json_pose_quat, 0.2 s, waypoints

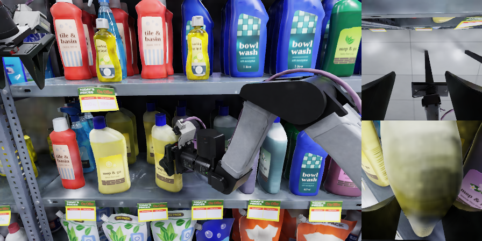R 423 79 -261, 68 73 -6, 73 -68 2, 59. L 270 378 24, 48 2 -88, 0 -100 -2, 87. Camera -143 5 76, 94 5 -33, 4 -100 -2
{"right": {"position": [0.423, 0.079, -0.261], "rotation": [0.267, -0.664, -0.297, -0.632], "gripper": 0.059}, "left": {"position": [0.270, 0.378, 0.024], "rotation": [0.010, -0.969, 0.002, -0.247], "gripper": 0.087}}

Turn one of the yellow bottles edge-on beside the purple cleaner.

{"right": {"position": [0.430, 0.001, -0.243], "rotation": [0.109, -0.715, -0.102, -0.683], "gripper": 0.018}, "left": {"position": [0.270, 0.378, 0.025]}}
